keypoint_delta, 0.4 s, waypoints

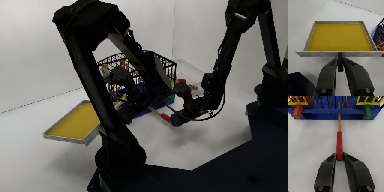R 115 634 911, -43 71 56, 79 1 61, 15. L -89 499 728, -67 68 30, 40 0 91, 12. Camera 668, 0 50 87, 100 0 0

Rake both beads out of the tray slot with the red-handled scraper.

R488510520508493515484493496 L500500500495500489505500511
